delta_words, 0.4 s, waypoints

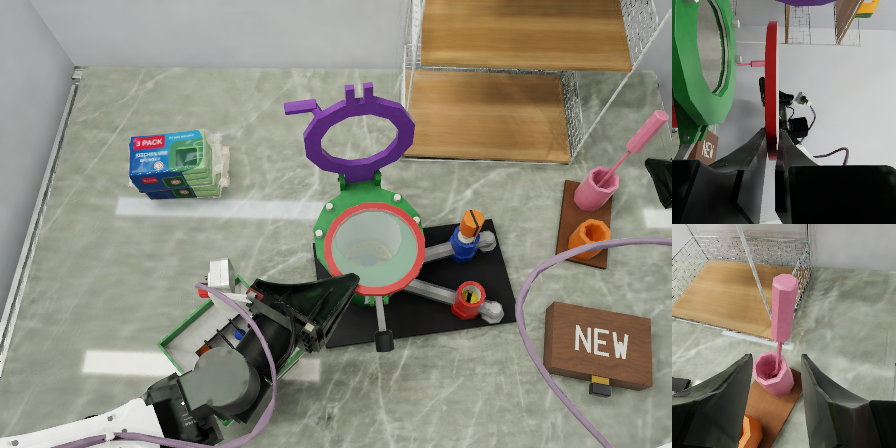R 450 692 421, -29 14 95, 95 17 27, 40. L -9 644 227, 52 1 85, -2 -100 2, 8. Camera 869, -3 90 43, 100 3 0

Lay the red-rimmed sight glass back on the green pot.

R right 0 open 1 L right 5 down 27 tipnear 1 cw 1 tipleft 3 close 8
